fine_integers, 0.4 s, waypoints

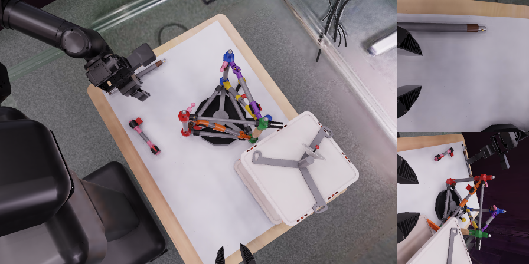R 297 -304 272, 37 81 -45, 91 -41 1, 40. L 326 253 76, 28 -2 -96, 0 -100 2, 43. Camera 270 -193 1102, 13 21 -97, 85 -53 0
29729,-30388,27243,-19192,-12418,-11845,3980,32574,25308,7554,30911,87,4444,4347

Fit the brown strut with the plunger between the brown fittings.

29736,-30396,27233,-19191,-12413,-11849,4038,32581,30048,6844,31234,499,2125,4440
